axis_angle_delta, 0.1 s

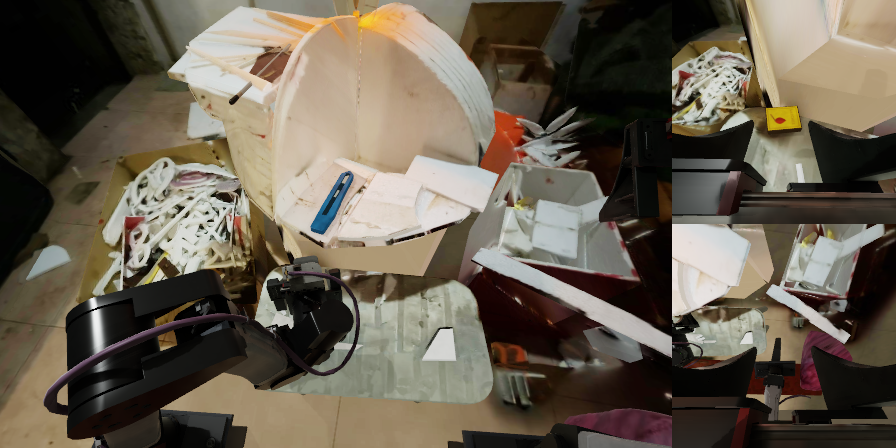R 276 -357 320, 48 -2 -87, -1 -100 2, 87. L 304 102 19, 96 22 -19, 22 -97 -1, 86. Camera 36 1 628, 56 6 -83, 6 -100 -3

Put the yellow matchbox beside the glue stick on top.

right position: 0.0 0.0 0.0; rotation: 0.22 -0.96 -0.16 0.1
left position: -0.1 0.0 -0.8; rotation: 0.70 0.59 -0.40 1.0; gripper: 8.7
